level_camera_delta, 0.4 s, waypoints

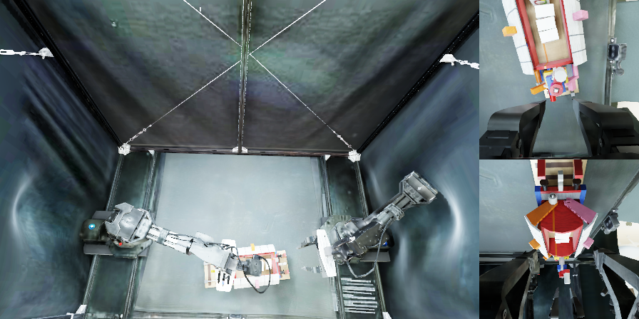R 249 1016 118, -55 83 -6, 10 -1 -99, 61. L -26 993 84, 2 100 -1, -9 -1 -100, 33. Camera 1235, 2 89 45, 100 -2 0

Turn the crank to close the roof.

R500500500500500500501 L502501501497390502501
